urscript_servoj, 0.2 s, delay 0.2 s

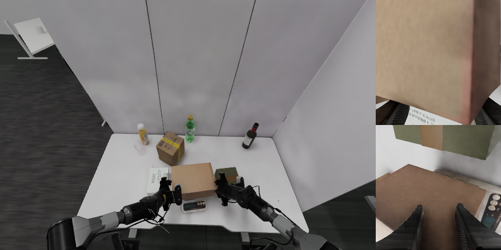R joints 34 77 -40 11 22 101, 271 -117 148, 49 36 -79, -82 -11 -56, 30. L joints -53 74 -35 52 29 -7, 248 110 142, 58 -21 -79, -81 -14 -57, 61. Camera -42 19 956, 66 2 -75, 4 -100 1
servoj([0.5862, 1.3435, -0.6994, 0.1851, 0.3917, 1.7559]) # right
rq_move(176) # right
servoj([-0.9184, 1.2977, -0.6173, 0.9053, 0.5001, -0.1172]) # left
rq_move(97) # left

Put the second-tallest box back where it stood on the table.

servoj([0.5449, 1.3496, -0.8100, 0.2548, 0.4751, 1.6489]) # right
servoj([-0.9061, 1.3091, -0.7575, 0.7726, 0.4648, 0.0751]) # left
rq_move(99) # left
